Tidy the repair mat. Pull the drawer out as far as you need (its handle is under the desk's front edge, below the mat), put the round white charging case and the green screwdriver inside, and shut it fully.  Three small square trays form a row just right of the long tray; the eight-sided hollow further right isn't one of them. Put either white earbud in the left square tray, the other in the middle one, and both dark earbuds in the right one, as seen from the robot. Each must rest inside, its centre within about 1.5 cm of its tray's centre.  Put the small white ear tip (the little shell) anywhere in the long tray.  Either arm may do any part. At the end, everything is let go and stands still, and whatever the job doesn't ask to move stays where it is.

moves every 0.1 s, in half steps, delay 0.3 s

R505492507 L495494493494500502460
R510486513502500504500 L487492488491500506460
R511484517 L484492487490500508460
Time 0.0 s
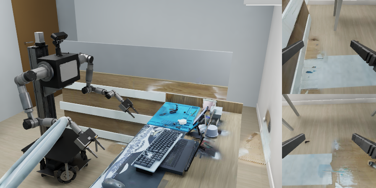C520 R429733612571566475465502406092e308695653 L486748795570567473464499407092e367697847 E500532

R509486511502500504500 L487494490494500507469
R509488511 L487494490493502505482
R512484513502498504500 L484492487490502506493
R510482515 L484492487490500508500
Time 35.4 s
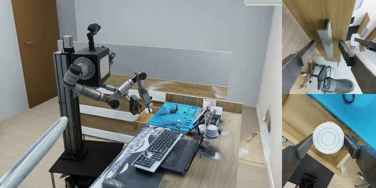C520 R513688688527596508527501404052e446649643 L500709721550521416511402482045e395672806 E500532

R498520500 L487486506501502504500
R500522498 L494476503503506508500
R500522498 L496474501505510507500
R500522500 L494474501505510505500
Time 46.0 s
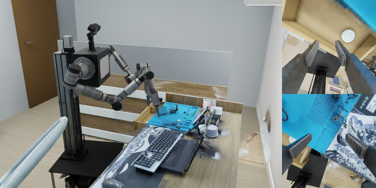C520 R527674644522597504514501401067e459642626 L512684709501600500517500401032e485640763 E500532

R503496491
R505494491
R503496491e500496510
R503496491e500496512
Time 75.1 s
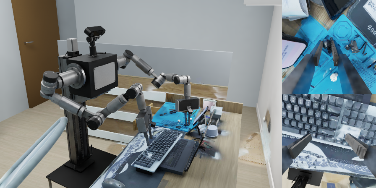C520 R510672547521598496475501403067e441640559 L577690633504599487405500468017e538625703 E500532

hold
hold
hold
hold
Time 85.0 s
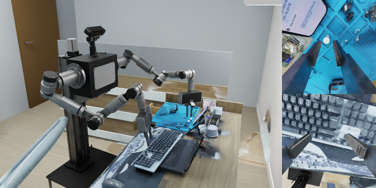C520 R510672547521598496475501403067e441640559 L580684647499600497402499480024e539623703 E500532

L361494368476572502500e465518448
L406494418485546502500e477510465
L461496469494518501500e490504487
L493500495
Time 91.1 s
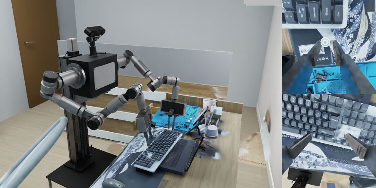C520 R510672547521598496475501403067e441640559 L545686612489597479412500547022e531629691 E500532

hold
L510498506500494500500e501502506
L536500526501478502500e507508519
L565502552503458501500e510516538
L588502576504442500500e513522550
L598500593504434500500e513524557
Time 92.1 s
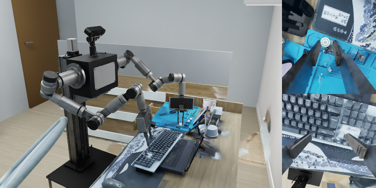C520 R510672547521598495475501403067e441640559 L569685632500598478400498494022e534634703 E500532

L515500521500488500500e502502511
L503500505
hold
hold
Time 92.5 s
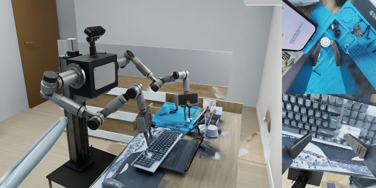C520 R510672547521598496475501403067e441640559 L579685644506598480405500469022e535636711 E500532

hold
L501508502
L500518504
L500524504
L501524502
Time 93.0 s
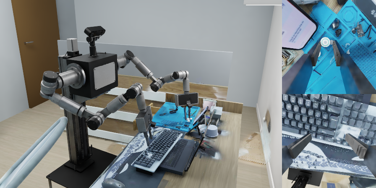C520 R510672547521598496475501403067e441640559 L579686644506598480405500469022e535637711 E500532

L501518502
L499512503
L500508500
L500504500500500500514
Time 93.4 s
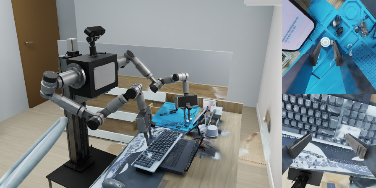C520 R510672547521598496475501403067e441640559 L579690644506598479405499469022e534639712 E500532

L500502500500500500508
hold
hold
hold
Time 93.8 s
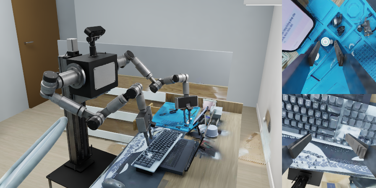C520 R510672547521598496475501403067e441640559 L579691645506598479405499469033e534639712 E500532

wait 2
L500488500
L500476500
L500470500
L500480500
L500482500
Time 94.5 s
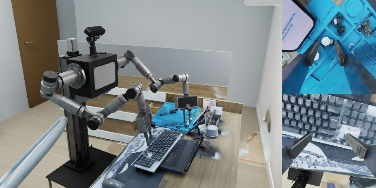C520 R510672547521598496475501403067e441640559 L579690645506598480405500469030e534639712 E500532

L500474500
L502474499
L500486500
L500496500
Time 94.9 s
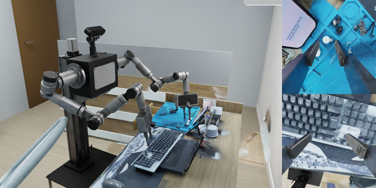C520 R510672547521598496475501403067e441640559 L579685645506598480405500469030e535637712 E500532

hold
hold
L502500503502502499500e503496501
L507500512503510498500e506492506
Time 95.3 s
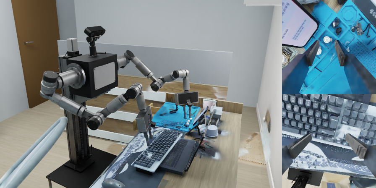C520 R510672547521598496475501403067e441640559 L579683645506598480405500469030e536635712 E500532

L513500522506518499500e509488511
L517502534508524498500e512482516
L522504542510530497500e516480523
L526504552511536496500e518474527
L529502557512540497500e520472530
L530500564513540499500e518468531
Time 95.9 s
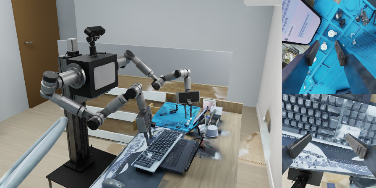C520 R510672547521598495475501403067e441640559 L582684652505599485401503488030e538632715 E500532

L531498565511538498500e517468534
L530496568509538499500e516470535
L528496567510536501500e514470531
L525494562508532502500e512470528
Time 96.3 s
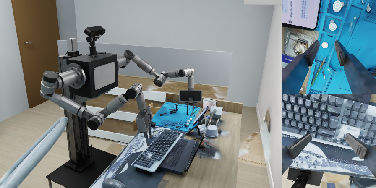C520 R510672547521598495475501403067e441640559 L588684665503600492402505520030e542626721 E500532

L521494555506528503500e511474526
L517494548505522501500e506478522
L511494535504516500500e504484519
L508496521503510501500e503490510
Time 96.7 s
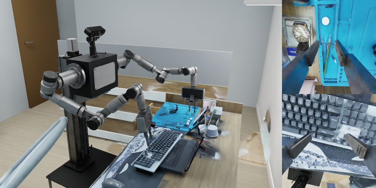C520 R510672547521598495475501403067e441640559 L593684678501600498410501544030e544621727 E500532

L504498507e501496502
hold
hold
hold
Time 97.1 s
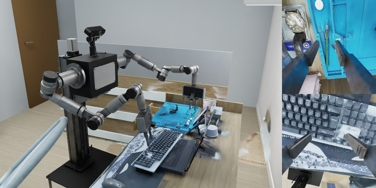C520 R510672547521598495475501403067e441640559 L595683683500600500414500551030e545618730 E500532

hold
L500506500500500500495
L501512502500500500495
L501512502500500500489
L500512500500500500489
L500510500500500500491
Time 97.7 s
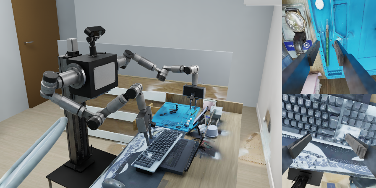C520 R510672547521598495475501403067e441640559 L595684683500600500414500551026e545618730 E500532

L500510500500500500495
L501508502
L501508502
L500508500
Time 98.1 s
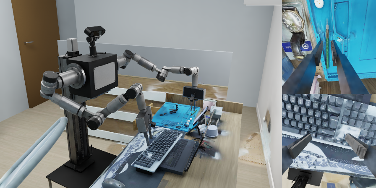C520 R510672547521598495475501403067e441640559 L595686683500600500414500551014e545619730 E500532

L500508500
L500508500
L500508500
L500508500
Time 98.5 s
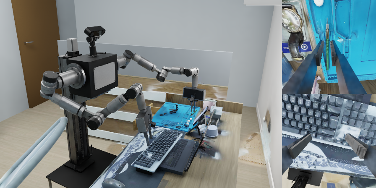C520 R510672547521598495475501403067e441640559 L596687683500600499414501551014e545620730 E500532

L500508500
L500508500
L501508502
L501504502
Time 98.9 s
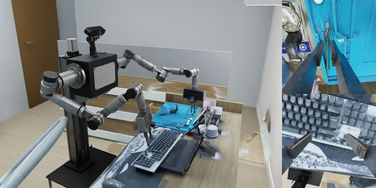C520 R510672547521598495475501403067e441640559 L596689684500600500414500551013e545621730 E500532

hold
hold
hold
L497502499
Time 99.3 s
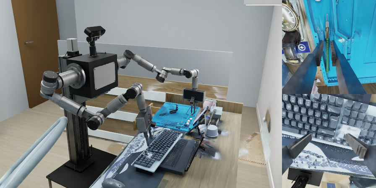C520 R510672547521598495475501403067e441640559 L596690684500600500414500551013e544621730 E500532

L495504499
L496504498
L499506498
L500506500
L499506498
L497506499
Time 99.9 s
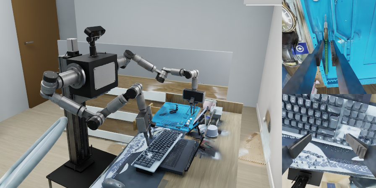C520 R510672547521598495475501403067e441640559 L595691684500600500414500551013e544622730 E500532

L500506500
L500506500
hold
hold
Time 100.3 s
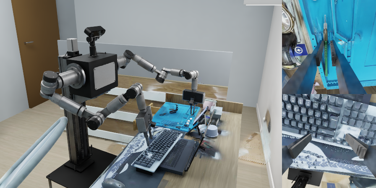C520 R510672547521598495475501403067e441640559 L595693684500600500414500551013e544622730 E500532

hold
hold
L500500500500500500494
L500500500500500500494
L500500500500500500492
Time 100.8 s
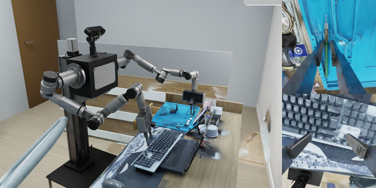C520 R510672547521598495475501403067e441640559 L595693684500600500414500551013e544623730 E500532

L500500500500500500493
L500500500500500500494
L500498500500500500495
L500498500500500500495
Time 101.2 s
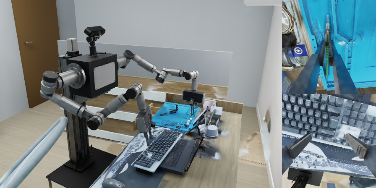C520 R510672547521598495475501403067e441640559 L595693684500600500414500551007e544622730 E500532

L500488500
L500476500
L500474500
L500474500
L500472500
L502478499
L502490499
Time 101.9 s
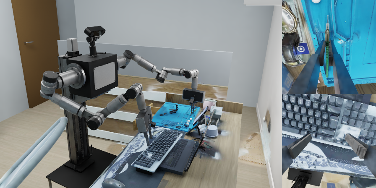C520 R510672547521598495475501403067e441640559 L595689683500600500414500551007e544621730 E500532

hold
hold
hold
L495498496e500502500
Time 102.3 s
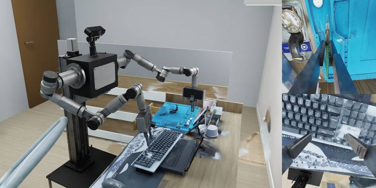C520 R510672547521598495475501403067e441640559 L595686683500600500414500552007e545620730 E500532

L481496479e498508497
L461492458501498497494e497514490
L445488442501496495494e494520485
L430486435500496493494e492524482
L419482432499496494494e491526480
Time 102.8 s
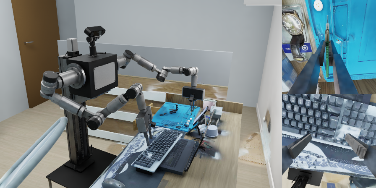C520 R510672547521598496475501403067e441640559 L592685679502600500413501550007e544621729 E500532

L414482436496496493494e490526478
L413480442496496493494e488526479
L416480452494494494494e488524479
L428480463493494495494e488522484
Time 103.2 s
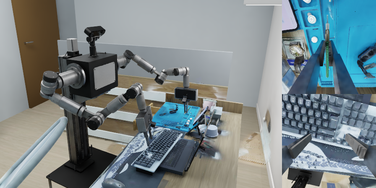C520 R510672547521598496475501403067e441640559 L575681665507600499411506546007e543626725 E500532

L444486475495496496494e491516489
L466492485e495510491
L488496495e498504497
hold
